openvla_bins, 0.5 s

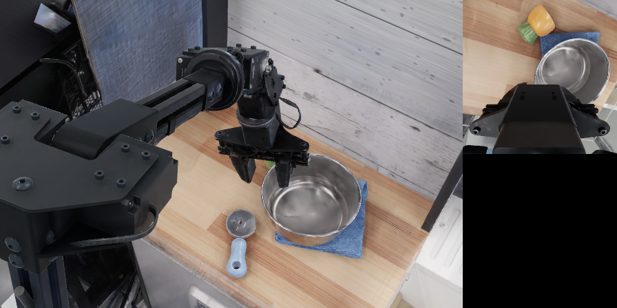R 39 20 662, 15 64 76, 95 14 -30, 33. Camera 625, 0 -60 -80

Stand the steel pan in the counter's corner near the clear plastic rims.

126 130 130 126 129 122 157
